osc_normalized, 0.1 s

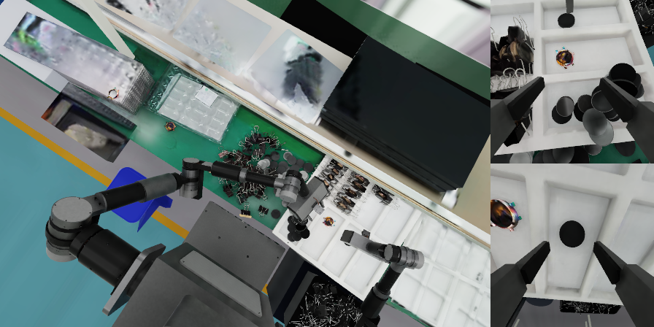R 390 -379 69, -1 -1 -100, 9 -100 0, 52. L 410 -192 96, -10 -57 -82, -98 19 -1, 64. Camera 274 38 1190, 14 10 -99, 53 -85 -1

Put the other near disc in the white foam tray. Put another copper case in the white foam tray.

[-0.016, 0.059, 0.041, -0.004, 0.002, 0.047, -0.25, 0.020, 0.191, -0.013, 0.029, -0.022, -0.126, -0.57]
